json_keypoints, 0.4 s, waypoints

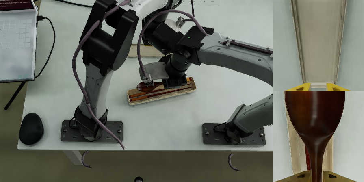R 150 -6 77, -1 17 -98, 98 22 3, 8. L 307 51 74, -1 15 -99, -100 -4 0, 12. Camera -186 87 851, 36 0 -93, 2 -100 1
{"right": {"points": [151.8, -26.6, 195.2, 136.6, -8.7, 76.7, 163.9, -2.7, 77.4]}, "left": {"points": [308.0, 33.5, 192.3, 291.0, 50.7, 73.7, 322.5, 52.0, 73.6]}}

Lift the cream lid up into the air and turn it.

{"right": {"points": [149.5, -28.3, 184.1, 135.0, -13.2, 65.5, 154.4, -8.7, 65.4]}, "left": {"points": [308.4, 33.2, 191.6, 291.8, 50.5, 73.1, 322.3, 51.8, 72.9]}}
